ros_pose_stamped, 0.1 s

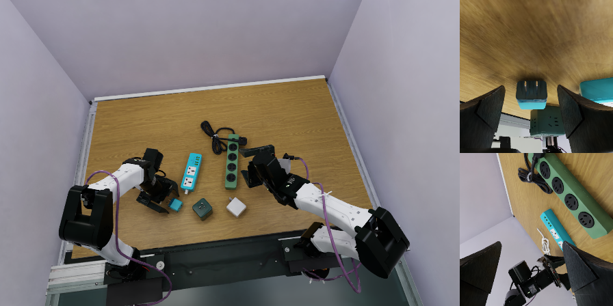R 293 -106 156, 80 21 -57, -57 -4 -82, 83. L 220 182 17, -7 -9 -99, 84 -55 -1, 69. Camera -129 -28 998, 48 -3 -88, -11 -99 -2
right_pose: {position: {x: 0.2929, y: -0.1062, z: 0.1559}, orientation: {x: -0.670, y: 0.579, z: -0.263, w: 0.383}}
right_gripper: {position: 0.0825}
left_pose: {position: {x: 0.2204, y: 0.1824, z: 0.0172}, orientation: {x: 0.878, y: 0.475, z: -0.052, w: 0.024}}
left_gripper: {position: 0.0693}

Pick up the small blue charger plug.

right_pose: {position: {x: 0.3091, y: -0.1106, z: 0.1700}, orientation: {x: -0.646, y: 0.578, z: -0.295, w: 0.402}}
right_gripper: {position: 0.0826}
left_pose: {position: {x: 0.2208, y: 0.1823, z: 0.0171}, orientation: {x: 0.878, y: 0.475, z: -0.051, w: 0.024}}
left_gripper: {position: 0.0681}
